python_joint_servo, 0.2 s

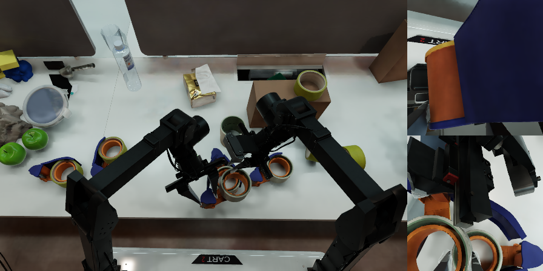R joints 23 105 95 -80 -44 -87, 270 -56 187, -27 65 -71, 93 37 -2, 16. L joints -38 111 99 -91 39 -54, 188 18 160, -56 -39 -73, 42 -89 16, 40. Camera -2 5 852, 48 3 -88, 2 -100 -3
right.servo_j([0.406, 1.839, 1.658, -1.391, -0.764, -1.516])
right.gripper.move(0.016)
left.servo_j([-0.657, 1.937, 1.727, -1.584, 0.683, -0.951])
left.gripper.move(0.040)

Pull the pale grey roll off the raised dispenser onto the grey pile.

right.servo_j([0.413, 1.840, 1.594, -1.309, -0.771, -1.493])
right.gripper.move(0.015)
left.gripper.move(0.000)
